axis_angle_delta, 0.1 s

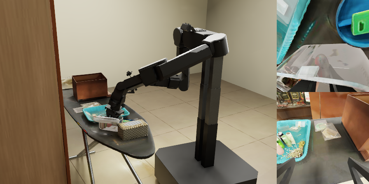R 449 -239 107, 93 -2 -36, -3 -100 -2, 99. L 627 108 42, 26 -10 -96, -65 72 -25, 20. Camera 1033 1686 823, -32 -88 -34, -94 34 0

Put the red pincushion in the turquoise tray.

left position: 0.2 0.1 4.1; rotation: -0.70 -0.16 0.69 3.0; gripper: 1.6
